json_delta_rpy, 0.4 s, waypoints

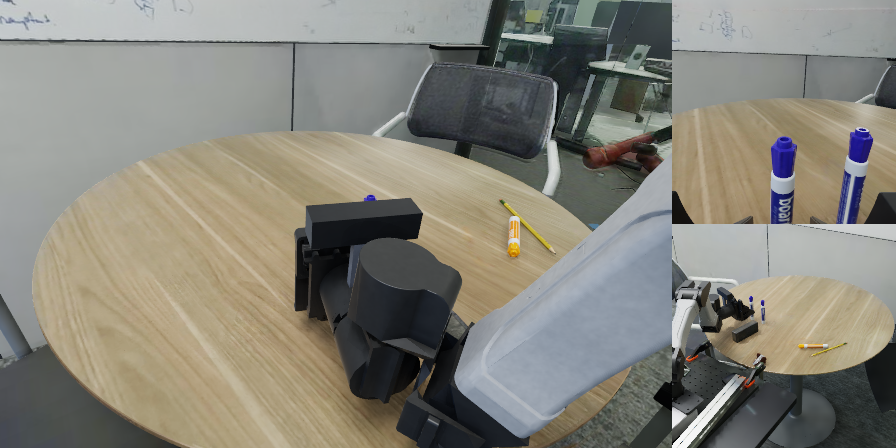R 589 187 50, 95 -30 4, -30 -95 3, 44. Camera 268 403 334, 71 -50 -51, -53 -84 8

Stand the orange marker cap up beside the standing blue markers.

{"arm": {"position": {"x": -76.5, "y": -21.2, "z": 32.7}, "rotation": {"roll": 5.4, "pitch": 9.4, "yaw": -5.3}}}
